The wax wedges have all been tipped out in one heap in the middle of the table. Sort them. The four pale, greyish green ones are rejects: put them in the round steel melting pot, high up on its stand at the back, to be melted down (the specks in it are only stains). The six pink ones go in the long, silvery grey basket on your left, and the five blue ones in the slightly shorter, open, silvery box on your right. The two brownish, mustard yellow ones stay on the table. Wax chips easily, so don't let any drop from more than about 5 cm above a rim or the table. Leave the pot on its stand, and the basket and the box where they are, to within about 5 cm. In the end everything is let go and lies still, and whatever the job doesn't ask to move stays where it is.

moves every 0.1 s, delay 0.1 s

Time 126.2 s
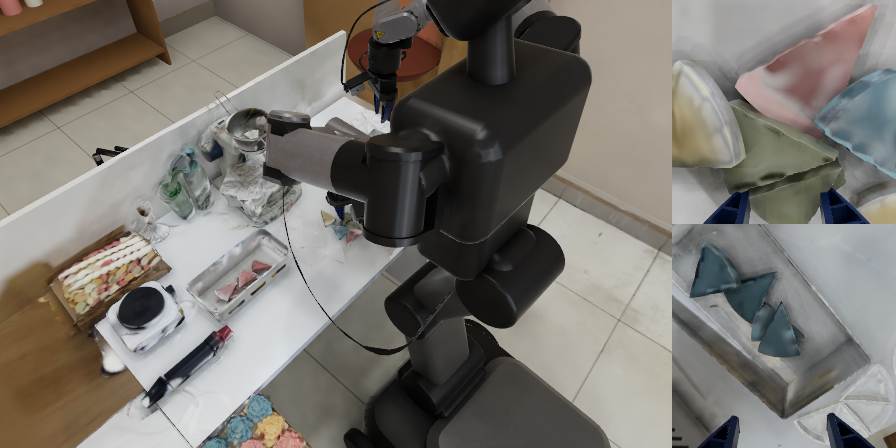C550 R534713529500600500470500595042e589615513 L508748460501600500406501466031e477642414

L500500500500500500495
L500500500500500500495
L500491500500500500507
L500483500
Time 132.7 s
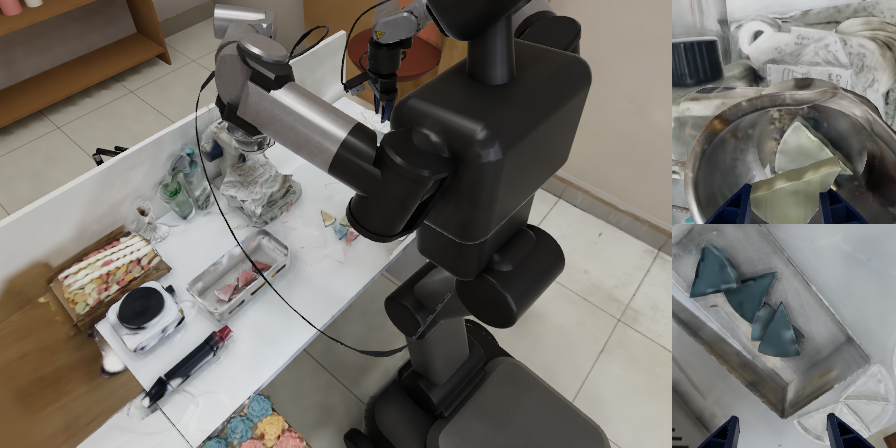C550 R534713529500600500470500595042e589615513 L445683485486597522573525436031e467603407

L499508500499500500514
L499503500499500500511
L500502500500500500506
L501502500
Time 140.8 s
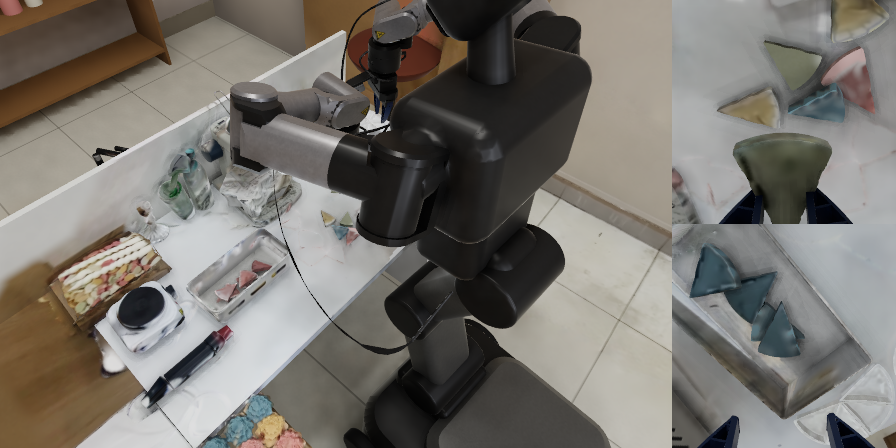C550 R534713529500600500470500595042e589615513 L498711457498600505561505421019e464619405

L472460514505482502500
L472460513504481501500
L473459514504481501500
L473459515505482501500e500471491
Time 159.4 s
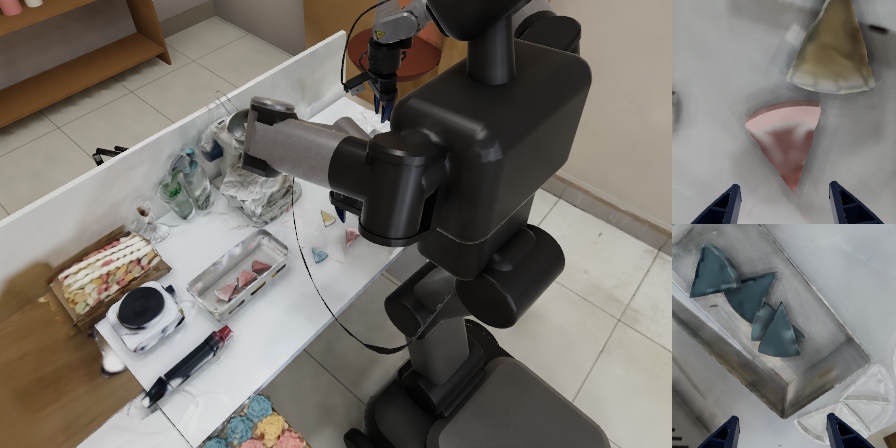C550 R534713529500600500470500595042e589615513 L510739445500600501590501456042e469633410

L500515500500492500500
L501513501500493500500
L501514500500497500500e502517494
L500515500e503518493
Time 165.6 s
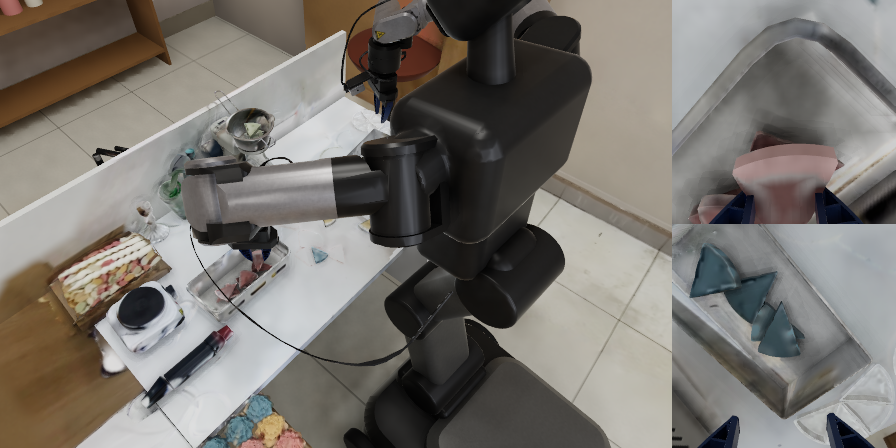C550 R534713529500600500470500595042e589615513 L449742418499600501600500507030e454629369

L500501498500500500507
hold
hold
hold
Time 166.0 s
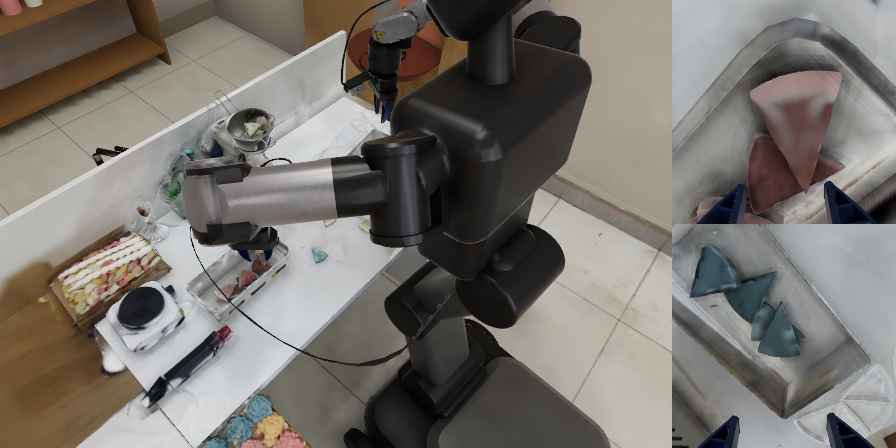C550 R534713529500600500470500595042e589615513 L449743418499600501600500507037e454629369

L500489499
L499478499
L493464499
L489456498
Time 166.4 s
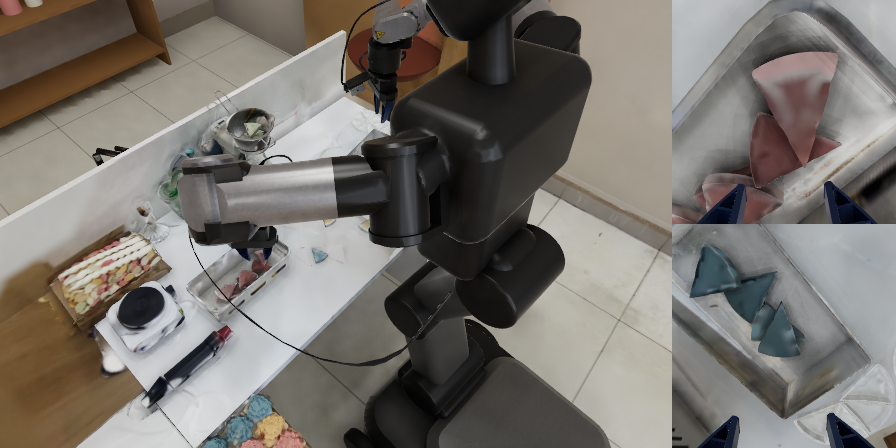C550 R534713529500600500470500595042e589615513 L449735416500600500600500507037e453624366

L481454494
L478455491
L475456489
L476456490
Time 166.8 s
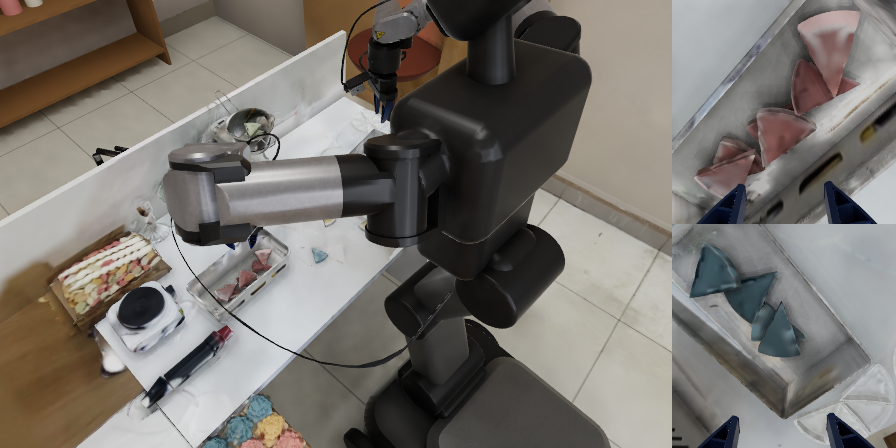C550 R534713529500600500470500595042e589615513 L441718412500600500600500507037e454615358

L477459491
L478461492
L487477496
L494491501
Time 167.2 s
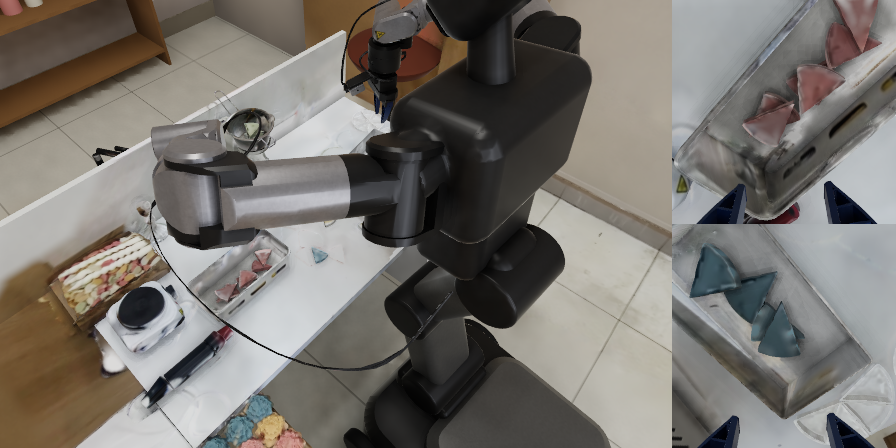C550 R534713529500600500470500595042e589615513 L433704408499600500600501507037e455609353

L500498502
L500499502
L500499502
L500499502
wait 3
R499502498e499501500
R496508491501499499500e495506499
R492517480e490512498
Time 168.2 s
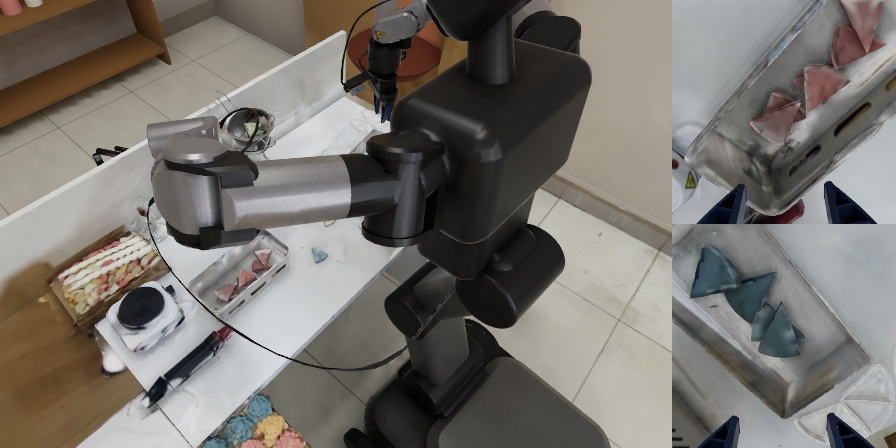C550 R533714529500600501471499596042e588617512 L433704408499600501600501507037e455608353

R487525466501497498500e485518496
R483530458501496499500e482524494
R478533446500496500500e480528491
R475534437500497502500e479532489
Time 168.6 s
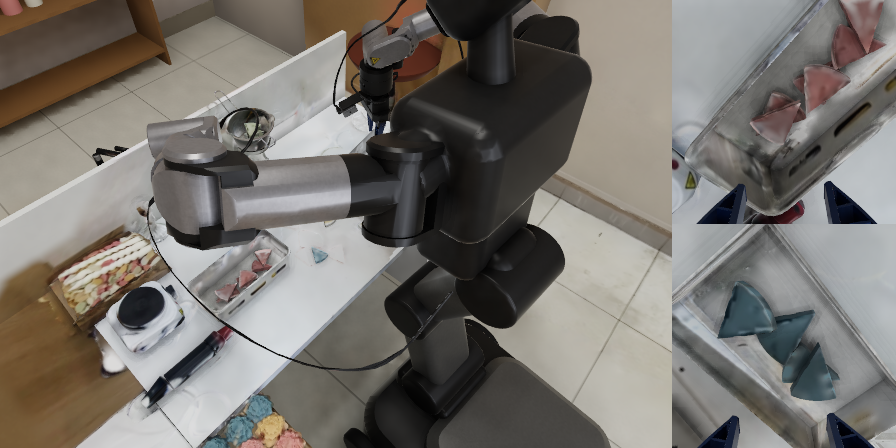C550 R527725514501600504468497595042e582625510 L433704408499600501600501507037e455608353

R470532426499496505500e479534486
R468527417497497508500e480535483
R467521410495498510500e481536480
R467513407493499512500e483535477
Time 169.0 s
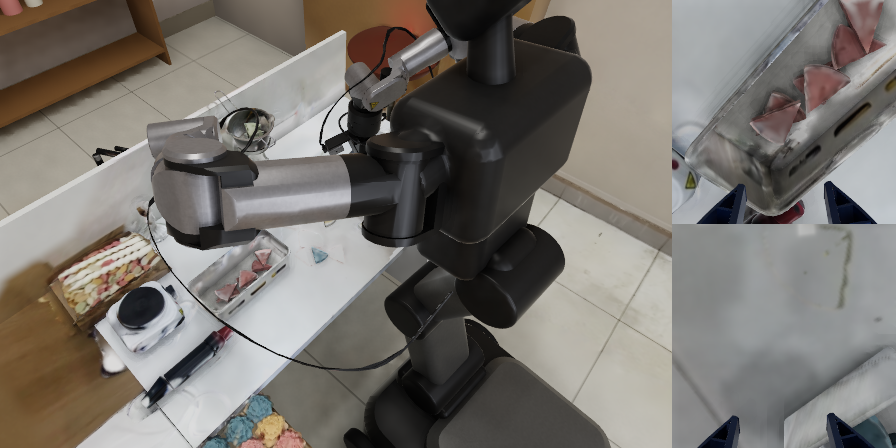C550 R514736484490599503467494594042e574638503 L433704408499600501600501507037e455608353

R467505405491500513500e485534475
R469497407490502513500e486531475
R472489413488503513500e489527475
R477484424488503512500e492523478
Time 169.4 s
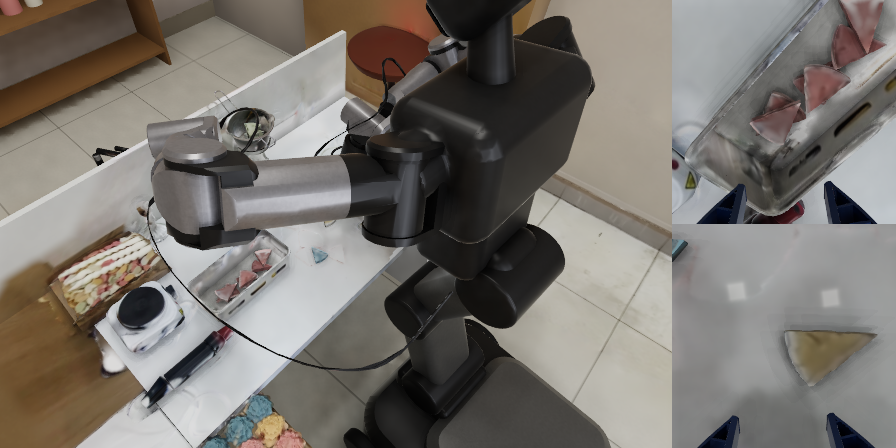C550 R500735448472595491471500596042e568650494 L433704408499600501600501507037e455608353

R482483438490503510500e494518481
R487485452492502507500e495514484
R493490471494501504500e497508490
R497496488497501501500e499503496
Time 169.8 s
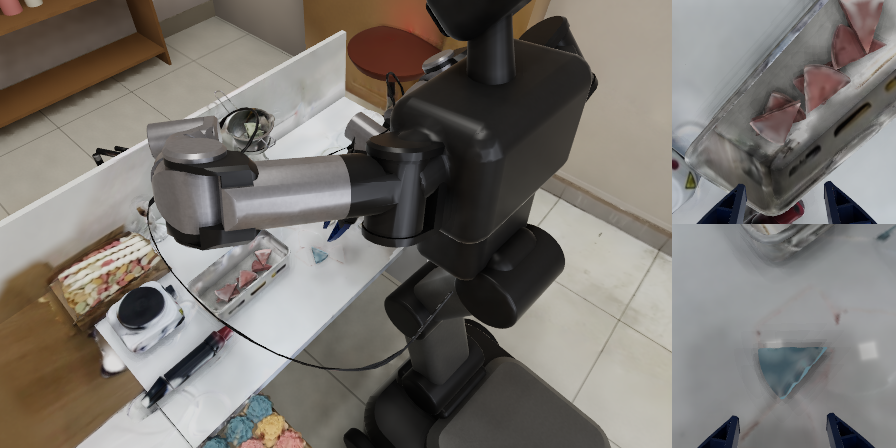C550 R495729429461590482474508596042e566655488 L433704408499600501600501507037e455608353

R499499497
hold
hold
hold
R500507499501505502514
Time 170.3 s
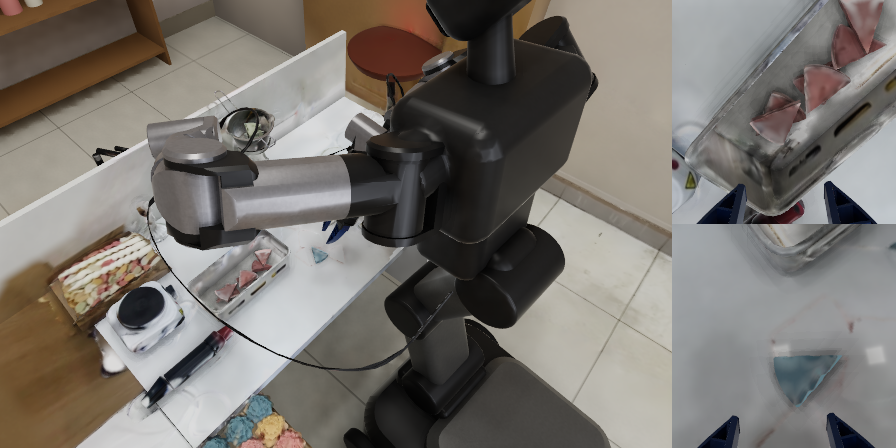C550 R494729428461590482474508596042e567657487 L433704408499600501600501507037e455608353

R499515499503509504514
R503524496503512506508
R503527496502515507500
R504530496502515506500
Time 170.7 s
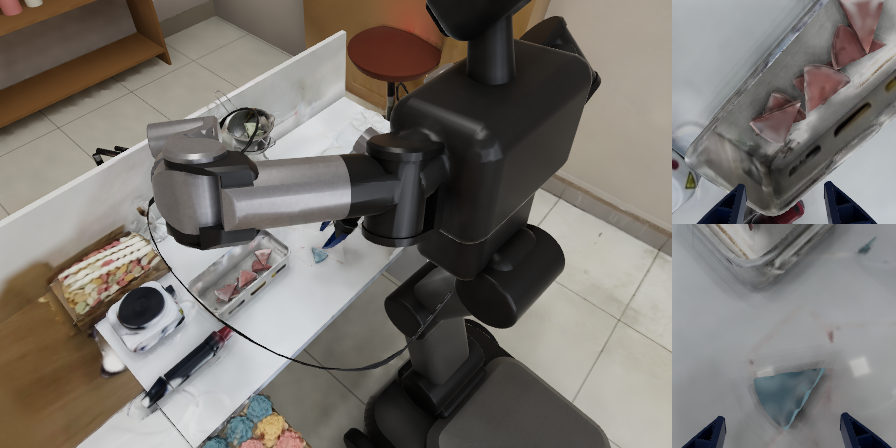C550 R492736429449586494493502600055e570664481 L433704408499600501600501507037e455608353

R500529496502514507500e527536464
R495528496501508504500e521529467
R494530495498504499500
R489520500
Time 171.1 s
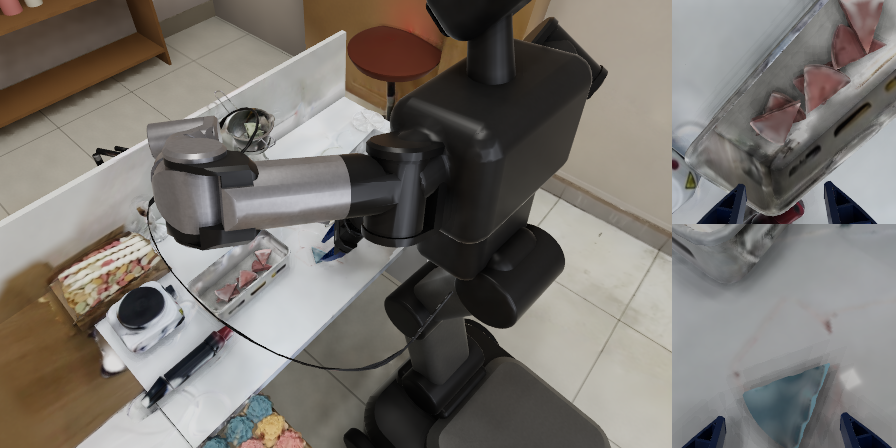C550 R490747428444583502505501600055e576674471 L433704408499600501600501507037e455608353

R492514501
R496506500500499501495e503504493
R498502500500499501495e504504495
R500501499499501500494
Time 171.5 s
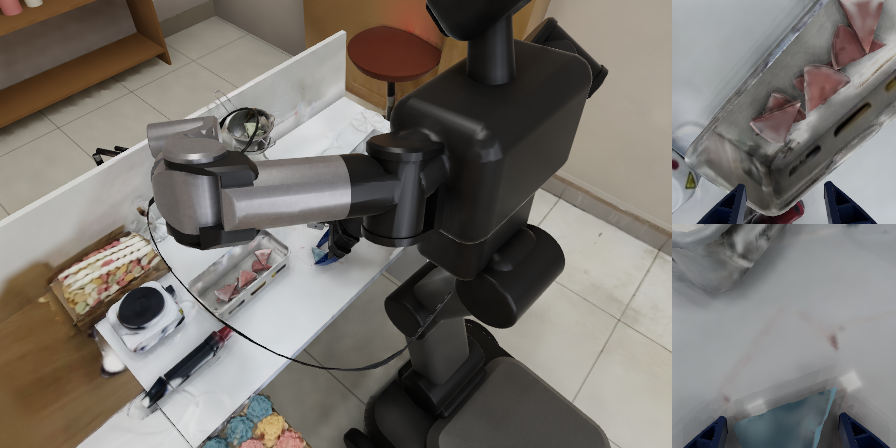C550 R488751428443582502505501600051e576675468 L433704408499600501600501507037e455608353

R500500500500500500494
R500499499500500500494
R500500500500500500494
R500500500500500500494
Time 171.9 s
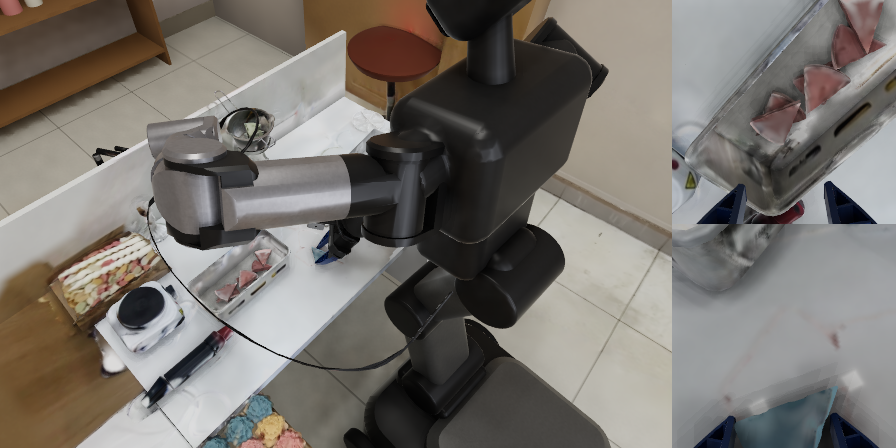C550 R488751429444583502505501600043e576675468 L433704408499600501600501507037e455608353

R500500499500500500494
R500500499500500500494
R500500499500500500494
R500500500500500500494
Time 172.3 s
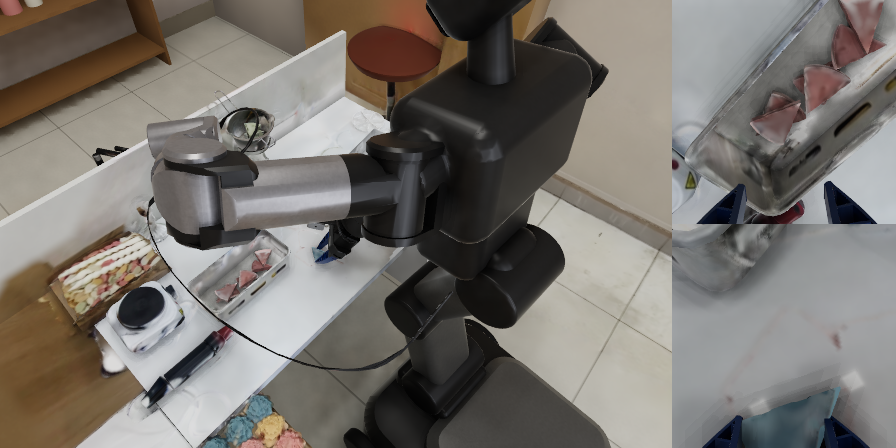C550 R488751428443582502505501600038e576675468 L433704408499600501600501507037e455608353

R500500500500500500495
R500500500500500500507
R505493500
R509486500
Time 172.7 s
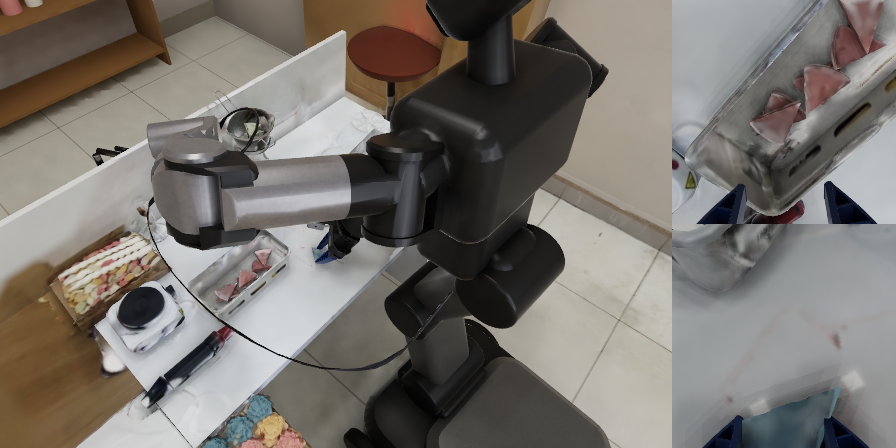C550 R489750428444583502505501600038e576675469 L433704408499600501600501507037e455608353

R511477499497499497500
R511470499493498494500
R503462502491497493500
R498460504490497492500
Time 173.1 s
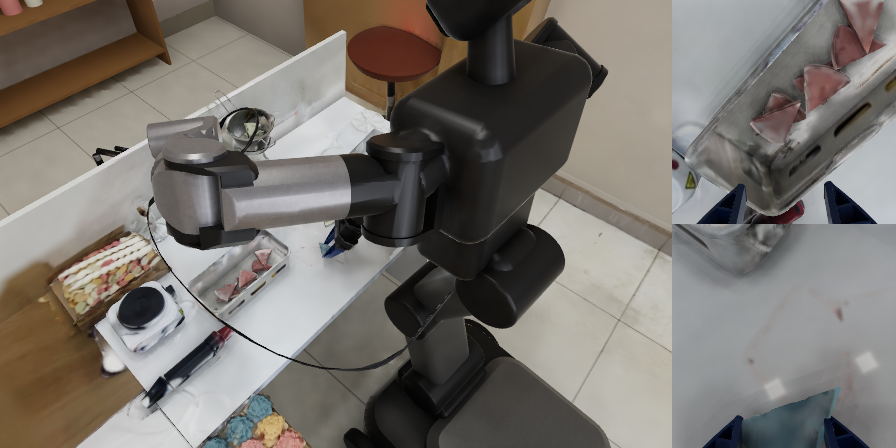C550 R494740427452587493503510599038e576672474 L433704408499600501600501507037e455608353

R493461504491498493500
R493464504492498493500
R495479503496499496500
R495492505e495492508
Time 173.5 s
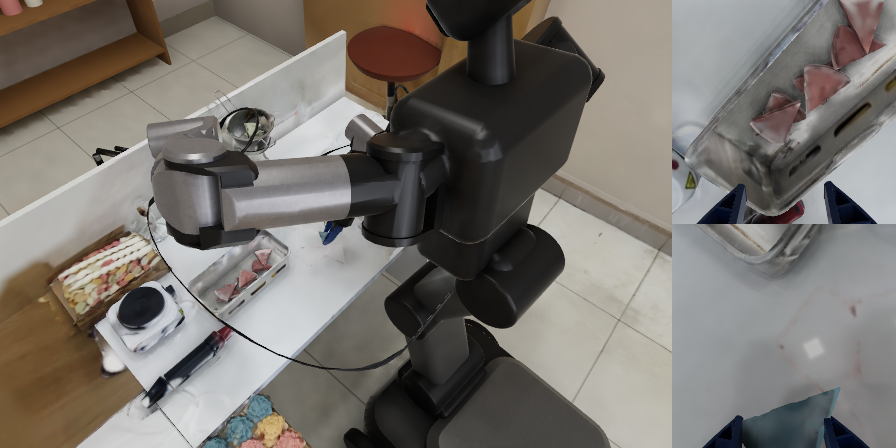C550 R492727427461590481501521598038e571667479 L433704408499600501600501507037e455608353

R500500502e498495506
R500500502
hold
hold
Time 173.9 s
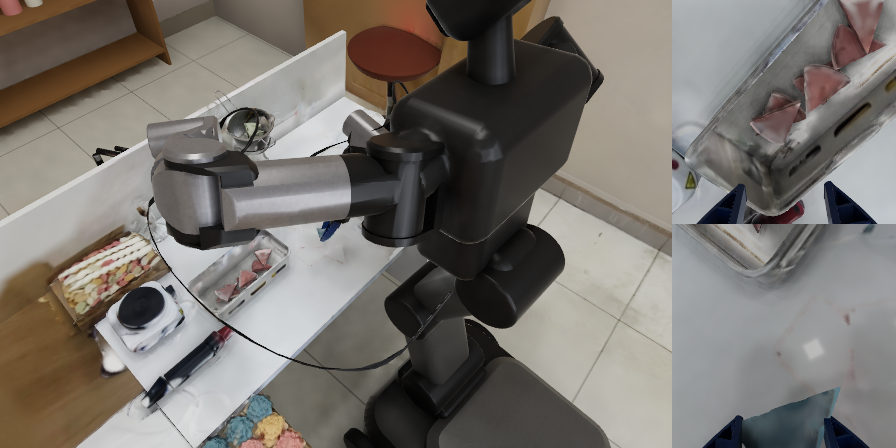C550 R492727427461590482502520598038e571665481 L433704408499600501600501507037e455608353

R506500515501498499500
R511500528503496497500
R508500529503498498500
R508499528503498498500e502479524
R511499531503497497500e503474528
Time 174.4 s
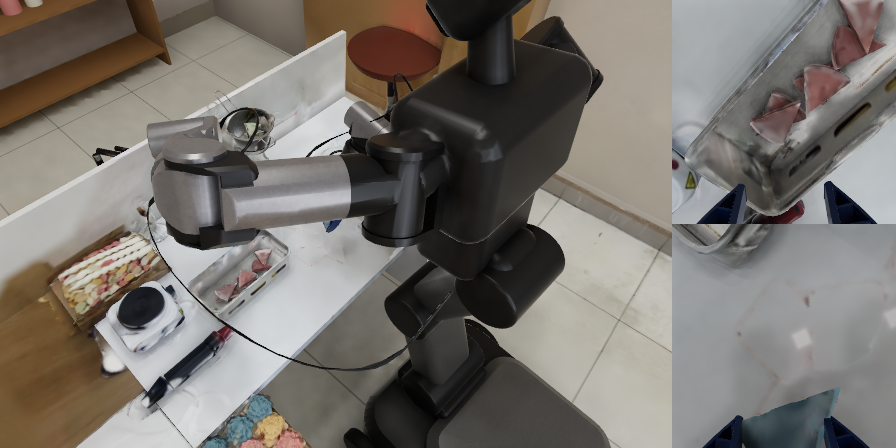C550 R497727437465592482498518598038e573661487 L433704408499600501600501507037e455608353

R512499539505497497500
R507500523503498498500
R508500522502498498500
R510499529502497497500e505479518
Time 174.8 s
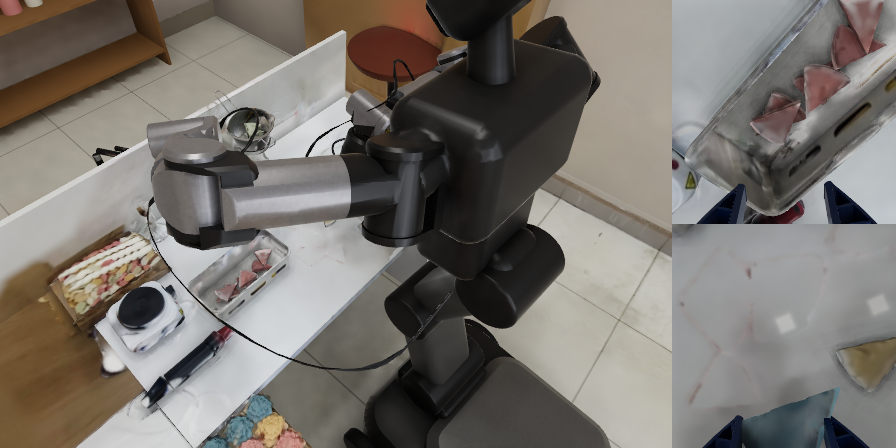C550 R501727448470594485494514599038e575654495 L433704408499600501600501507037e455608353

R512499538504497496500e506475520
R506499526504498498500
R507500523503498498500
R512501528502497497500
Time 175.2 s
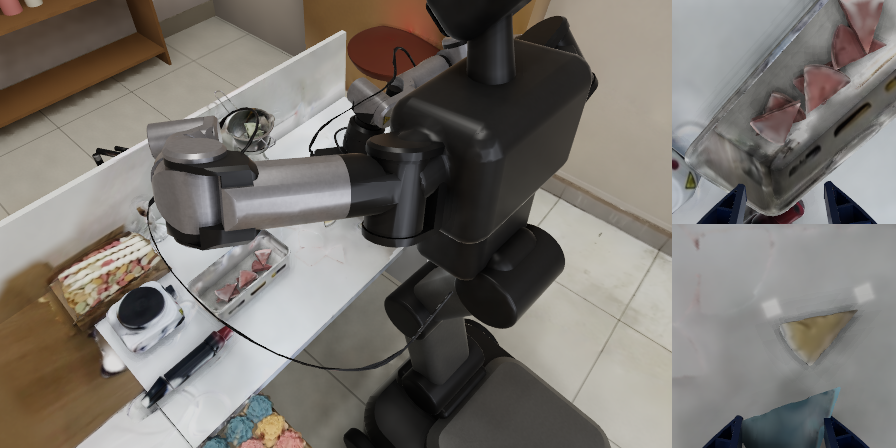C550 R505727458474596487490511599038e577647501 L433704408499600501600501507037e455608353

R513501537503498496500
R507499524502499498500e503483510
R506498524502498498500e502482509
R511500531503496496500
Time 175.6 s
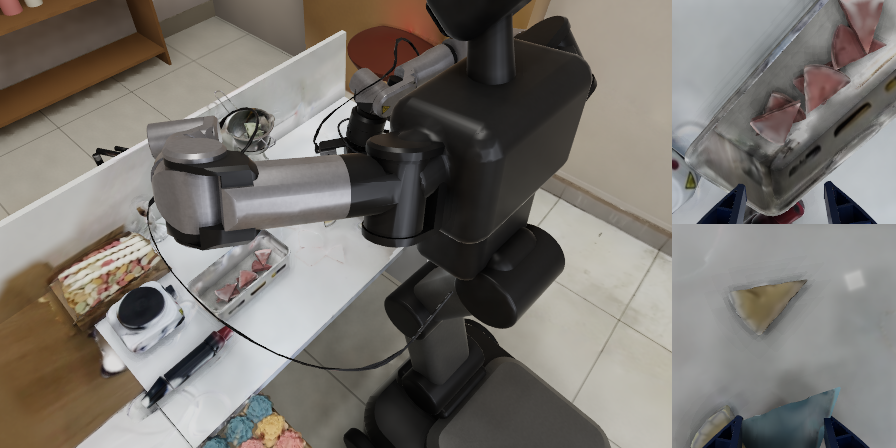C550 R509727469479597489486509599038e580643504 L433704408499600501600501507037e455608353

R513501538504498496500
R508500523503499498500
R509500523502498497500
R512500529502496496500
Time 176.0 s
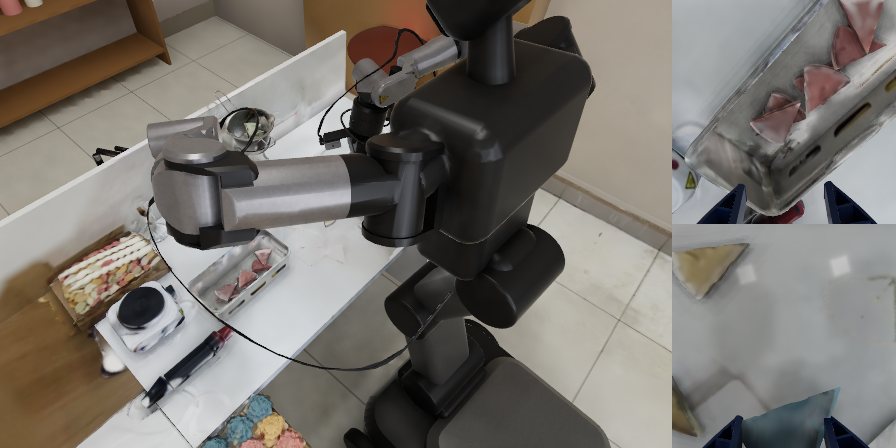C550 R513728480484598491482506598038e583639507 L433704408499600501600501507037e455608353

R514500538504498496500
R508500523502499498500e502488505
R508500522502499497500e500488504
R511500530503497496500
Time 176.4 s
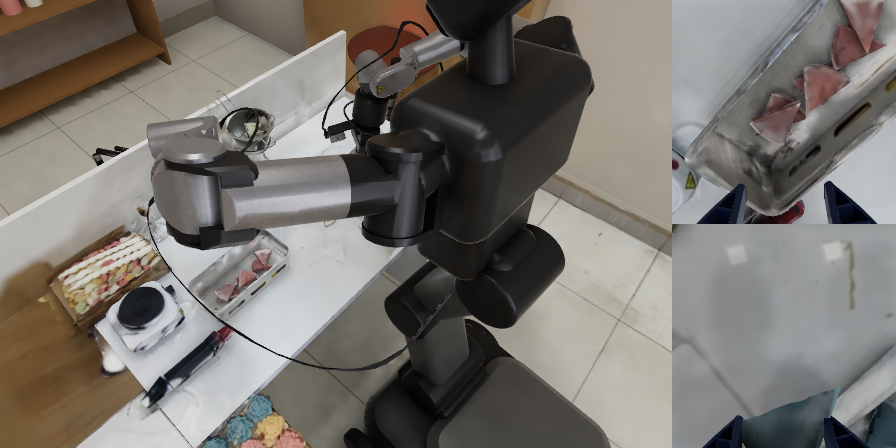C550 R518728491488599494479504598038e585635508 L433704408499600501600501507037e455608353

R514500538503497496500
R509500524502499497500
R509499523502499497500
R511499528502496496500
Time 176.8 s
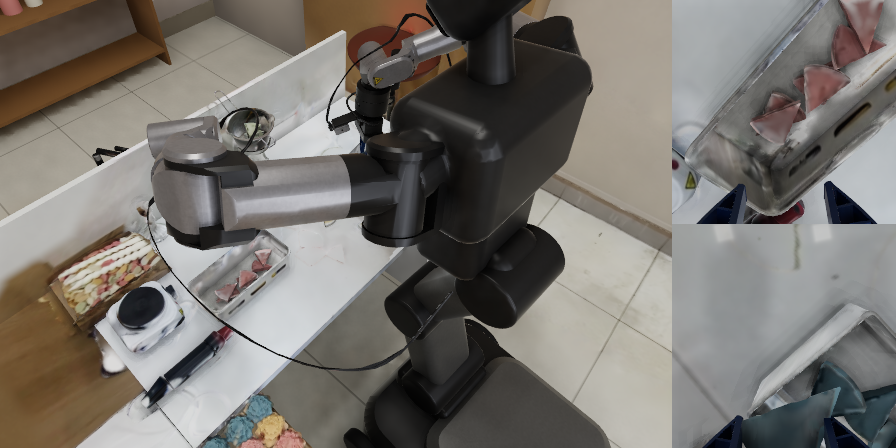C550 R522728502493600496475502597038e585633509 L433704408499600501600501507037e455608353

R514500536503497495500
R509500523502499497500
R508508520501499498500e498496501
R510516524501498498500e496500499
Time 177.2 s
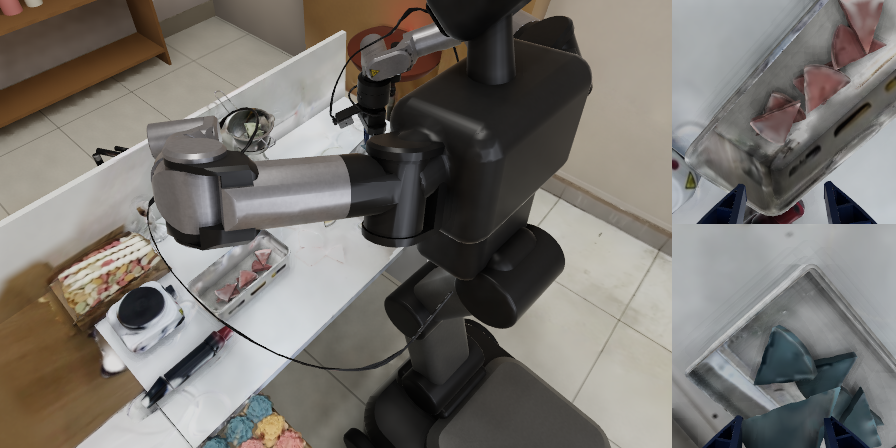C550 R526729512498600498471501596038e585632509 L433704408499600501600501507037e455608353

R511517528502499497500
R505522514
R502529504
R502521499500500500514
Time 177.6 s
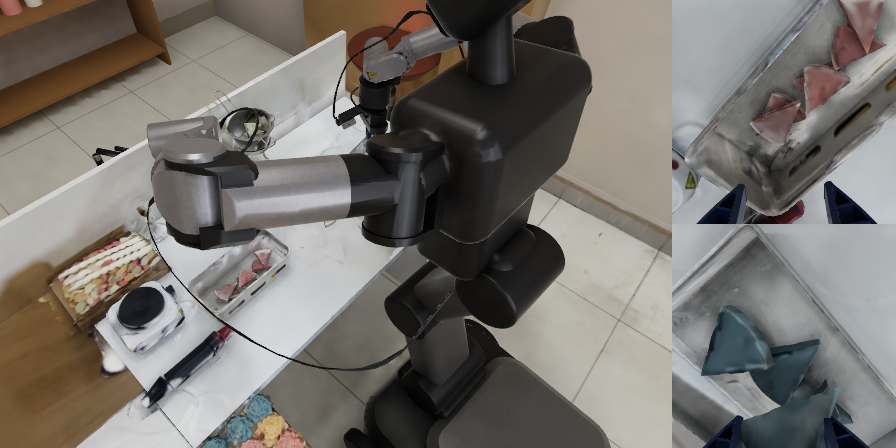C550 R528738520500600500470500595038e583634509 L433704408499600501600501507037e455608353

R502508499500501500511
R500501500500500500506
hold
hold
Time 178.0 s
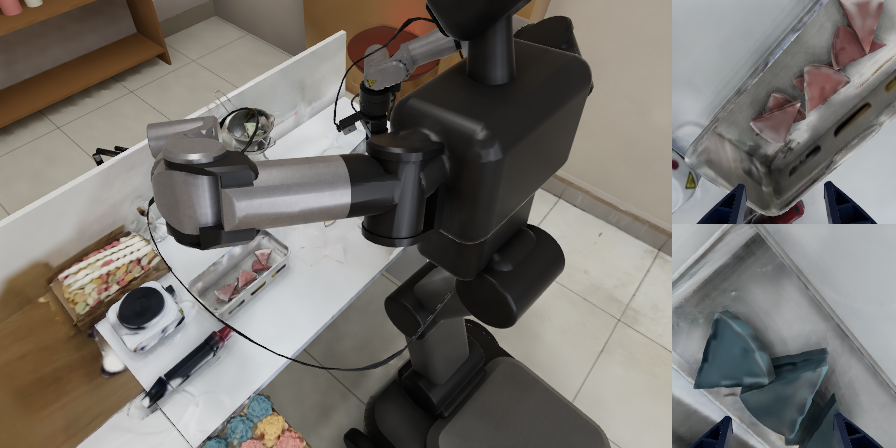C550 R529740520500600500470500595049e583636508 L433704408499600501600501507037e455608353

hold
R500488499
R500475499
R498461502
R498455502
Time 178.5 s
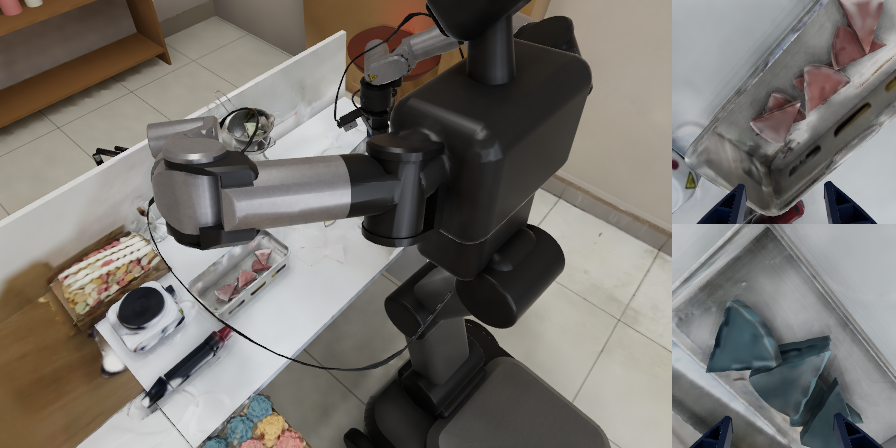C550 R529732519501600499470501595049e585632509 L433704408499600501600501507037e455608353

R497471502
R498490502
hold
hold
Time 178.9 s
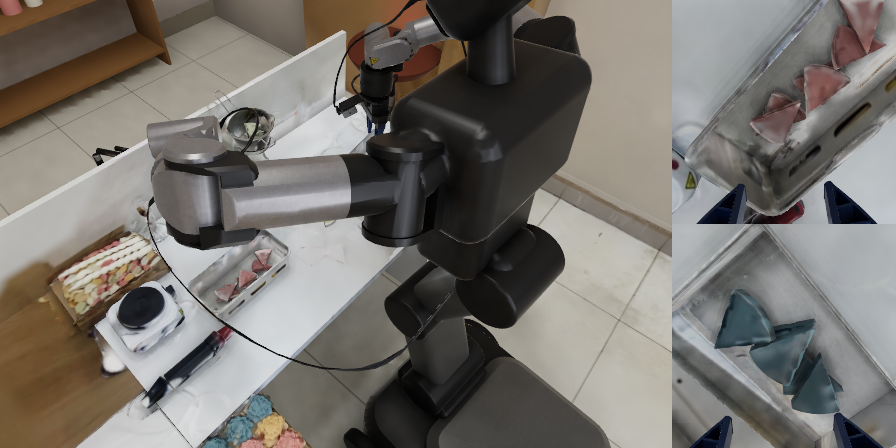C550 R529724520500600500470500595049e586628511 L433704408499600501600501507037e455608353

hold
hold
hold
hold
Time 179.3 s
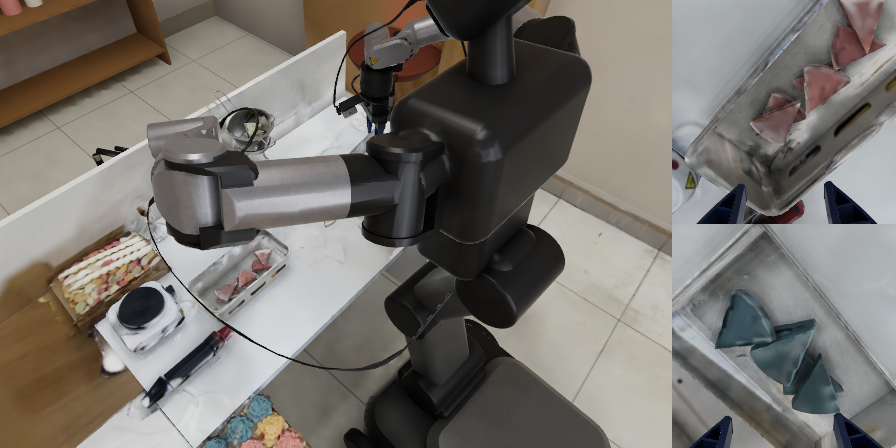C550 R529724520500600500470500595049e586628511 L433704408499600501600501507037e455608353

hold
hold
hold
hold
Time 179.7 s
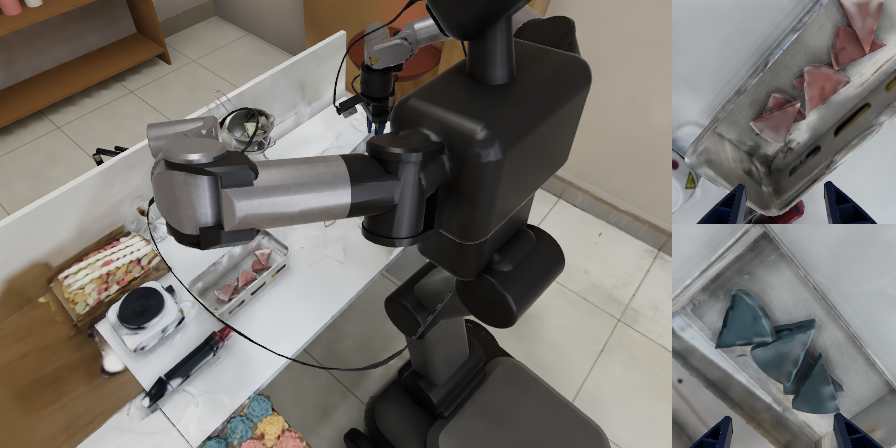C550 R529724520500600500470500595049e586628511 L433704408499600501600501507037e455608353

hold
hold
hold
hold
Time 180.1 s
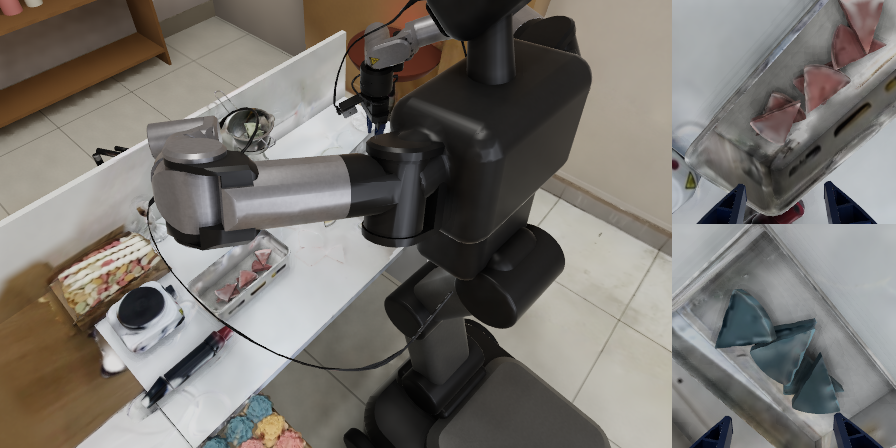C550 R529724520500600500470500595049e586628511 L433704408499600501600501507037e455608353

done
